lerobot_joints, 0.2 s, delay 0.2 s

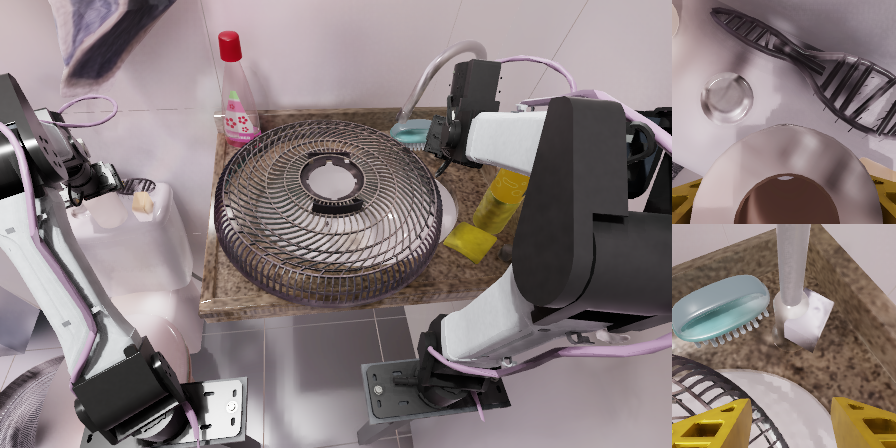R joints -11 85 48 -4 12 11, 390 -304 124, 68 -35 -65, -46 -89 0, 40. L joints 28 140 92 -12 -1 0, 485 446 -67, 43 25 -87, 47 -88 -2, 63. Camera -87 0 553, 58 -11 -81, -11 -99 6
{"right_j1.pos": -11.5, "right_j2.pos": 84.8, "right_j3.pos": 48.0, "right_j4.pos": -4.4, "right_j5.pos": 11.9, "right_j6.pos": 10.6, "right_grip.pos": 43, "left_j1.pos": 27.6, "left_j2.pos": 140.4, "left_j3.pos": 91.8, "left_j4.pos": -11.8, "left_j5.pos": -1.1, "left_j6.pos": -0.1, "left_grip.pos": 66}

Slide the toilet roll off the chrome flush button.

{"right_j1.pos": -12.5, "right_j2.pos": 88.8, "right_j3.pos": 44.7, "right_j4.pos": 5.4, "right_j5.pos": 12.3, "right_j6.pos": 9.6, "right_grip.pos": 42, "left_j1.pos": 26.1, "left_j2.pos": 137.9, "left_j3.pos": 87.6, "left_j4.pos": -5.9, "left_j5.pos": -0.5, "left_j6.pos": -0.3, "left_grip.pos": 60}
